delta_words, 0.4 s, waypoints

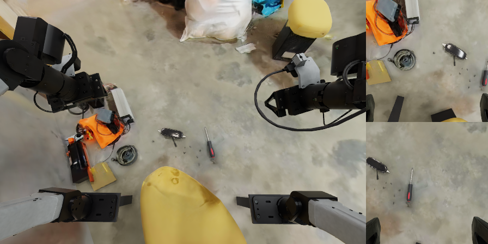R 285 410 244, -17 87 46, 95 2 30, 83. L -284 417 254, -1 95 30, 95 -8 31, 94. Camera 997, 0 92 39, 100 0 0

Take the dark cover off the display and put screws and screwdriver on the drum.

R left 28 down 45 away 6 tipaway 1 ccw 7 tipleft 1 close 1 L right 20 down 48 away 8 tipnear 2 ccw 8 tipright 2 close 1
